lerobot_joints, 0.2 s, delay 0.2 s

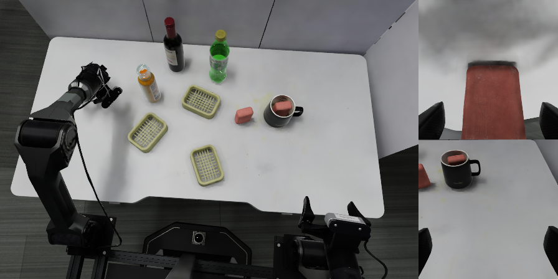R joints -1 1 -24 -4 59 0, 116 -324 224, 85 -6 -52, -5 -100 3, 99. L joints -2 123 -82 46 44 90, 467 409 58, 28 49 -82, -85 52 2, 84. Camera 41 -29 921, 30 1 -95, 8 -100 1
{"right_j1.pos": -0.5, "right_j2.pos": 1.4, "right_j3.pos": -23.7, "right_j4.pos": -4.1, "right_j5.pos": 59.2, "right_j6.pos": 0.2, "right_grip.pos": 100, "left_j1.pos": -2.1, "left_j2.pos": 122.8, "left_j3.pos": -82.3, "left_j4.pos": 45.8, "left_j5.pos": 43.8, "left_j6.pos": 89.6, "left_grip.pos": 84}

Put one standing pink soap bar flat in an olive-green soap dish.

{"right_j1.pos": -0.5, "right_j2.pos": 1.4, "right_j3.pos": -23.7, "right_j4.pos": -4.1, "right_j5.pos": 59.2, "right_j6.pos": 0.2, "right_grip.pos": 100, "left_j1.pos": -1.7, "left_j2.pos": 123.8, "left_j3.pos": -83.2, "left_j4.pos": 46.0, "left_j5.pos": 43.8, "left_j6.pos": 89.2, "left_grip.pos": 86}
